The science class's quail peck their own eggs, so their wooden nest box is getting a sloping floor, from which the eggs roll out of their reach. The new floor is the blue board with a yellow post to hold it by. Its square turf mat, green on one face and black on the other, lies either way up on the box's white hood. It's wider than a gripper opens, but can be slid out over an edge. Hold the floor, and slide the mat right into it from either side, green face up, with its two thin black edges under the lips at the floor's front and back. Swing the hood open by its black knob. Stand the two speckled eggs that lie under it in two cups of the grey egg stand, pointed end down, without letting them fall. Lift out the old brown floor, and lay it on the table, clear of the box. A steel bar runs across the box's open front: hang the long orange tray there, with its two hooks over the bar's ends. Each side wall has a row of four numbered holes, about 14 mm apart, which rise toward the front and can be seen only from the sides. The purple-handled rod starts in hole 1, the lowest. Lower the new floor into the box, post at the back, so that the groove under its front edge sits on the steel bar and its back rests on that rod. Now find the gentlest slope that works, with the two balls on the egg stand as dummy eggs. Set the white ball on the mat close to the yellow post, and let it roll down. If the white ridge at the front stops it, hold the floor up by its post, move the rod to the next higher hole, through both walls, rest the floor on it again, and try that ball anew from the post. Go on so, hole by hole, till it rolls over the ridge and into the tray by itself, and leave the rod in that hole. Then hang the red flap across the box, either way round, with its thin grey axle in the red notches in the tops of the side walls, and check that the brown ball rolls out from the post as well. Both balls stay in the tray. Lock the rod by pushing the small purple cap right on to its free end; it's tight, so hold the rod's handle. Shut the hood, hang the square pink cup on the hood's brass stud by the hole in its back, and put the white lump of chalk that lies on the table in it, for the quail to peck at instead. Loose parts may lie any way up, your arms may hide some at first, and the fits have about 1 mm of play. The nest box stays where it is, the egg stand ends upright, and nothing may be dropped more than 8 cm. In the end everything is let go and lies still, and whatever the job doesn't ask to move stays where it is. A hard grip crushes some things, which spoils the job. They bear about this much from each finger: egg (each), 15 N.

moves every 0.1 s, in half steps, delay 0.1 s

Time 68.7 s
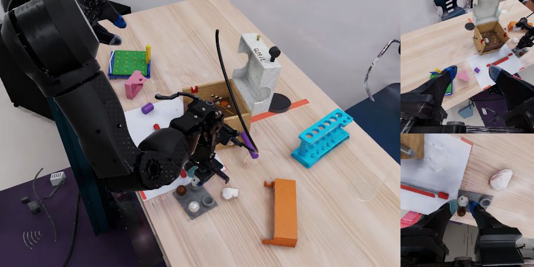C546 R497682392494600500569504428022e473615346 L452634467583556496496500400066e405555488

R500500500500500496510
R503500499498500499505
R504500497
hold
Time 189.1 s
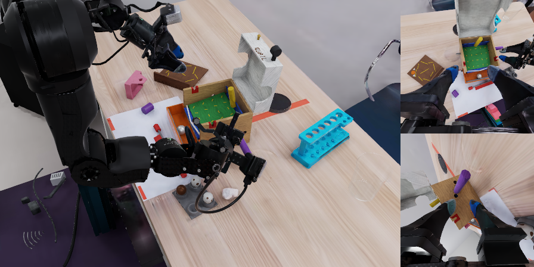C546 R515671410524562575462577449029e452623360 L488640448577564497508486401061e396616456

R488502497494476489500 L435466521501510489500
R489504495494476489500 L432478523503508493500
R489502495495476487500 L427490530506506496500
R490502498496478489500 L428500526506506501500
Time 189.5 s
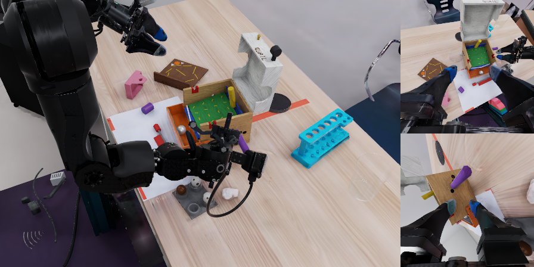C546 R513672409517563576478578441029e454623357 L477632453583555494501487401066e381604460

R490502498494478489500 L428510526506506505500
R491500496495476487500 L427512530508504506500
R491500496495478487500 L428516532508502506500
R491502496494478489500 L424520535508500506500
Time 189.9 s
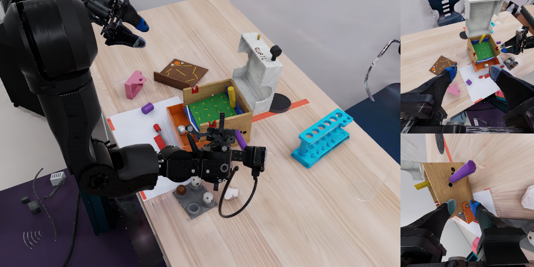C546 R511672409510564576494577436029e456622354 L466631460584553494497493400066e370590457

R488502497494476489500 L424518540510500507500
R491500496494478489500 L427516539508498506500e475478435
R489502495495474487500 L454512523504498506500e486506440
R487502494495468482500 L482504511499494502500
